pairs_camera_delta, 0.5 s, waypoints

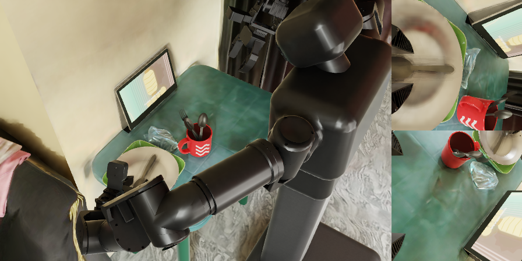R 130 -213 1435, -46 75 48, -24 -63 74, 94. L -177 160 1306, 26 -24 93, 95 21 -22, 42. Camera 1138, 0 -66 -75

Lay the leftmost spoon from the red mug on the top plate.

R: position x=+0 y=+0 z=+0 rotation rx=+0.1 ry=+0.0 rz=+0.0 grip=-1 | L: position x=-10 y=-19 z=-65 rotation rx=+0.2 ry=-0.1 rz=-0.1 grip=+41
